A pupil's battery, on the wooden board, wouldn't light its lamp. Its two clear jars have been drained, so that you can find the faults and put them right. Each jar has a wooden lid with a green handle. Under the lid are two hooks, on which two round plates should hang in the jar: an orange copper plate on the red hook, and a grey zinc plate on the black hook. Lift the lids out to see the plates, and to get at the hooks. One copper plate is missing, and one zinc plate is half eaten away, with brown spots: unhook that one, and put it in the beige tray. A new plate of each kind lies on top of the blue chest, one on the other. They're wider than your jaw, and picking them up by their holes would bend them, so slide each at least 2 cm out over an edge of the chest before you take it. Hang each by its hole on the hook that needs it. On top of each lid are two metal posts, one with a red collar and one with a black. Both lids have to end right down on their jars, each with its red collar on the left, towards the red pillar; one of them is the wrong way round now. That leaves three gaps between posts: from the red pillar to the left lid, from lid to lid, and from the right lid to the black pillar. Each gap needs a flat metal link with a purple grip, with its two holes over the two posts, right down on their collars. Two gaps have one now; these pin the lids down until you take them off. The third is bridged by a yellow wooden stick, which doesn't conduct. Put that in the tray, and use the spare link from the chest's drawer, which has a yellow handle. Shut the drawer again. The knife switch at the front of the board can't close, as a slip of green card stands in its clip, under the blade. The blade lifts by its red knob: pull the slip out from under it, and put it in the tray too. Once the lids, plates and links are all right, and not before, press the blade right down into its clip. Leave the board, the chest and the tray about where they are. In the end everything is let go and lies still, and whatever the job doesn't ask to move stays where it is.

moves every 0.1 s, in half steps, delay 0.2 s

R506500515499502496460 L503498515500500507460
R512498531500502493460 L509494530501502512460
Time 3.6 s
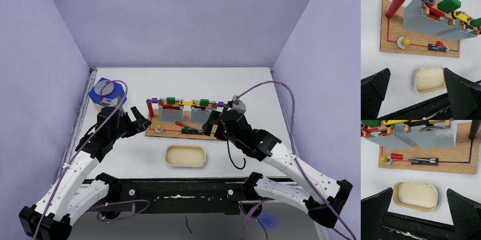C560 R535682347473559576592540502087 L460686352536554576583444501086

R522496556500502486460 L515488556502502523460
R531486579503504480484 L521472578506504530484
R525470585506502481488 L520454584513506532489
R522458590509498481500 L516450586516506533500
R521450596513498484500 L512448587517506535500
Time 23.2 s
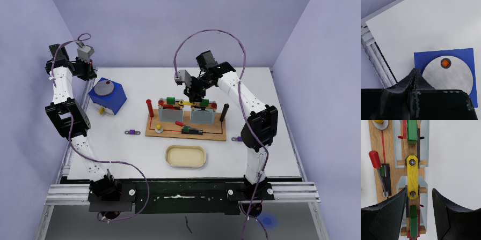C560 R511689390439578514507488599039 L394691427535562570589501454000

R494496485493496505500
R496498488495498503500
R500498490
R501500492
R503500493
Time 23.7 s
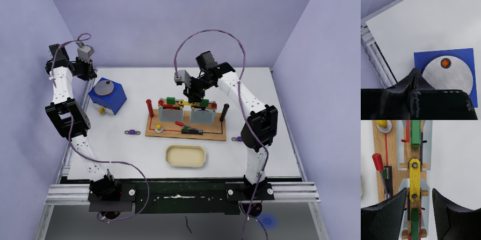C560 R510689389437576512506489599039 L394691427535562570589501454000

R504500495
R502500496
hold
hold
hold
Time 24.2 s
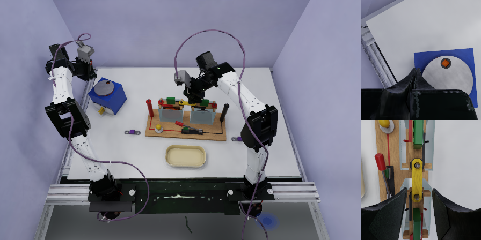C560 R510689388436576511506491599039 L394691427535562570589501454000

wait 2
L500504500
L500506500
R503496500 L500506500
R503496500 L500506500
R496510501 L500516500
R490520500 L502524499
R490520500 L502526499
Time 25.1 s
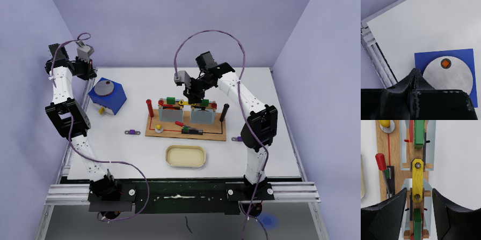C560 R510690388437577510506491599039 L394690427535562571589502454000

R487512506 L500534497
R489504515508502504500 L500532497
R490504517510502503500 L499528498
R491502516510502503500 L500520500
R491504516508502501500 L500514500
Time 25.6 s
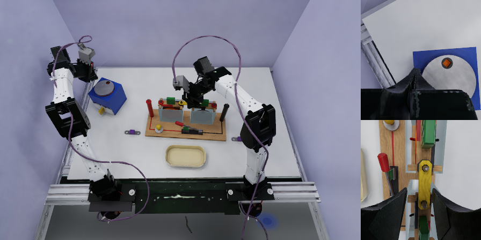C560 R509696385438578507505495600039 L394695427536563569589500454000

R493504515508502501500 L499512498
R494504516510502503500 L499512498
R497502517508502501500 L499506498
R499496516508504501500
R497486517510504503500 L499496498
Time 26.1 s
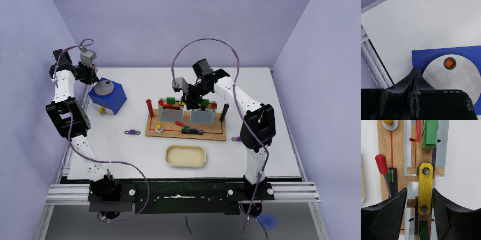C560 R508699385438578507504495600039 L394698427536563569589500454000

R497486517510502503500 L500498497
R499486516508502501500 L501496494
R498486514508502501500 L500488497
R498486514508502501500 L500484497
R498486511507502503500 L499486498
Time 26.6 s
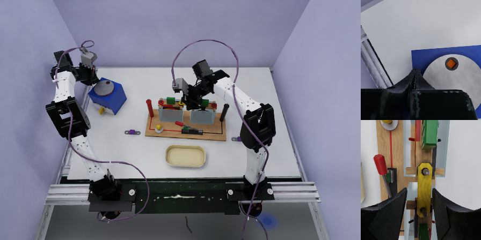C560 R508700386438578507505495600039 L394700427536563569589500454000

R499488508 L500488500
R499492506 L500494500
R500496503
hold
hold
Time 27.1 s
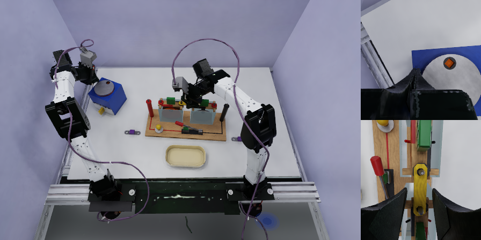C560 R507698387437577510506491599039 L394698427535562570589501454000

R501500502500500500472 L500500500500500500540
R500500500500500500472 L500500500499500498540
R500500500500500500478 L498500501499500498540
R499500498500500500492 L502502499499500498540
R500500500500500500492 L502502499499500498540
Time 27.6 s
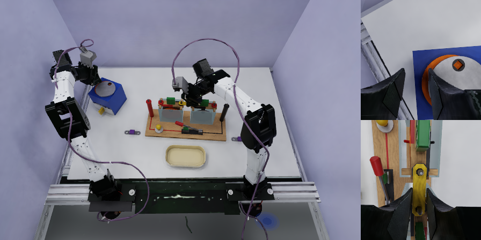C560 R507698387437577511506491599020 L394698427535562571589502454039

R500500500500500500492 L503502498499500498532
R500486500 L503504498496500498510
R500470500 L503504498496500498505
R500456500 L503504498
R502454496 L503502498
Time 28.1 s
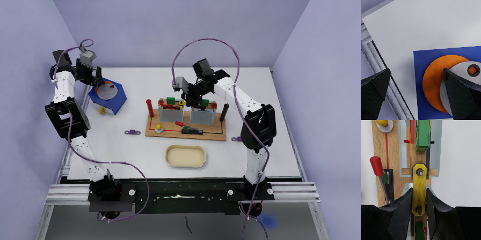C560 R507697387437577511506491599020 L394698427535561571589502454085

R503464493
R506480488492500496490
R507498485489500495490
R506504488489500495490 L501502504
R505508489489500495490 L499502506
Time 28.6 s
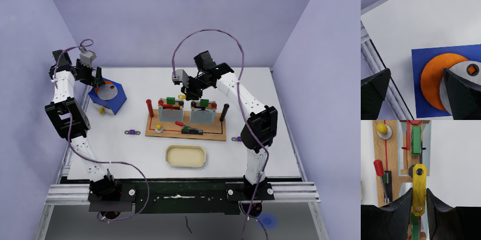C560 R507687389435575514506487599020 L394698426535562570589501454085

R503504490491500494490 L499504506
R503508493492500496490 L501504502
R503518493491500494490 L504506499
R504524495489500495490 L506506498
R502524496489500495490 L507508495
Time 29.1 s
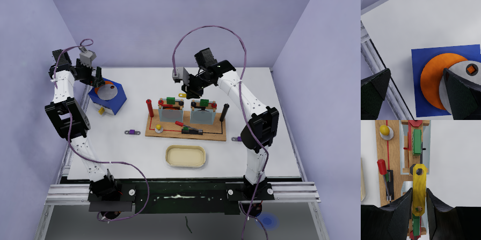C560 R507683388435575514506487599020 L394697426535563570589501454085

R502524496492500496490 L504508495
R500524497492498496490 L504506495
R500526497492498496490 L504502495
R502524499492500496490 L503502493
R500516500 L503502493
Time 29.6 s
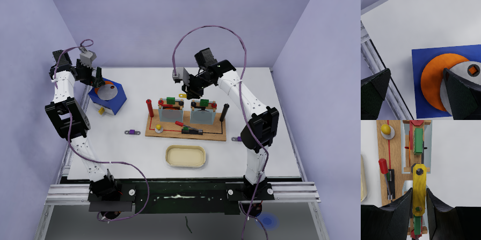C560 R507684387436576513506488599019 L394698426535562570589501455085

L503502493
R498494501 L504502492
R498492501 L504498492
R498494501 L503498493
R500496500
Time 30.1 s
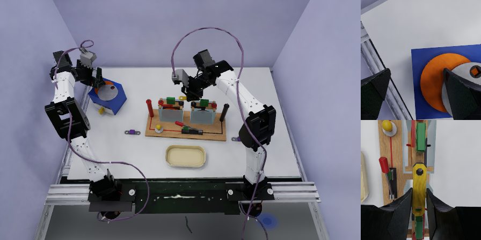C560 R508687387437577510506492599019 L394699426535562570589501455085

R500496500
hold
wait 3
R497500482501504502490 L501496502500502500465
R495504465501506502490 L501496502500502500465
R490508436501512502490 L501496502501502502474
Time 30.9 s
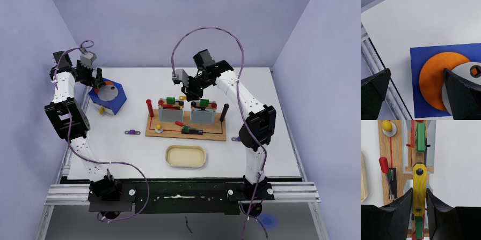C560 R508687387437577510506492599019 L394699425535562570589501455081

R485502420504516502490 L498496504
R481494418508522504490 L498494504
R480498423509524506490 L498494504
R482508432506528505490 L498494504
R483520434505528504490 L498494504
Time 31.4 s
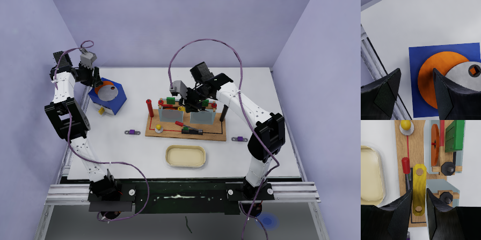C560 R506690372439579511511494599019 L395699425535563570589500455051

R488520455505526504490 L498494504
R489528456505524504490 L499496506
R489532456506526505490 L498498504
R488544448506526505490
R487534458506522505490
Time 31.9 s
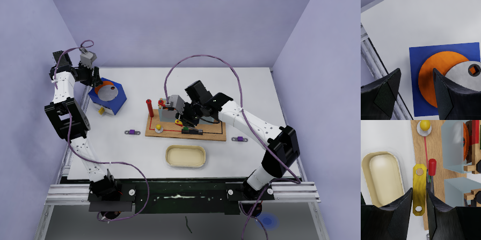C560 R503694357441579518521493598019 L394698425535563570589501454051

R485534462506522505490
R486538466507524507490
R488552455506526505490
R490544461505520507490
R486542466506522508490
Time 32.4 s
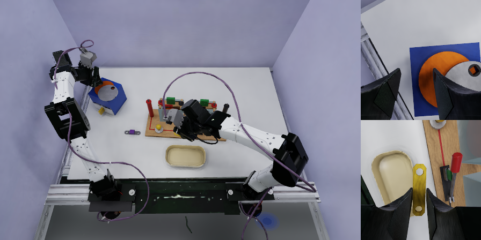C560 R502703345444579524530493595019 L394698425535563570589501454051

R487544470507524510490
R488552465507524507490
R489562466507520507490
R490558485507518507490
R492550503507516510490
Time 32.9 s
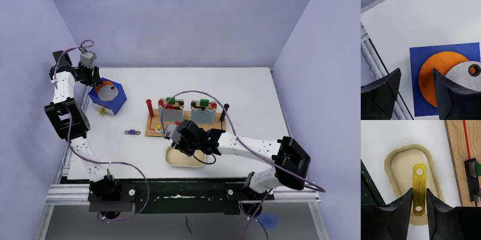C560 R501714333446580527536493593019 L394698425535563570589501454051

R492546513507514507490
R492546513506510505490
R496548512505508504490
R499544508504506502490
R499538508504506502490
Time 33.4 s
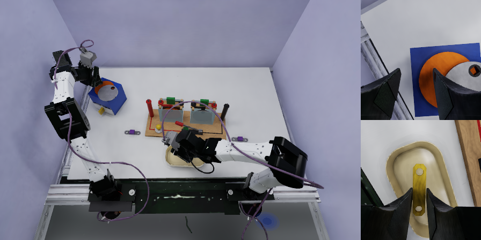C560 R500722332445578531541493591019 L394698425535562570589501454051

R499528508504506502490
R500528507504504502490
R503530505
R505534504
R505536504
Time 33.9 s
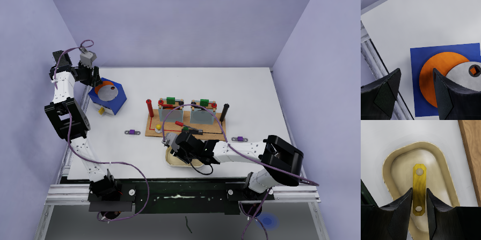C560 R499725332444577531541493591019 L394698425535562570589502454051

R506530505
R505522504
R506518505
R507518503
R508518504
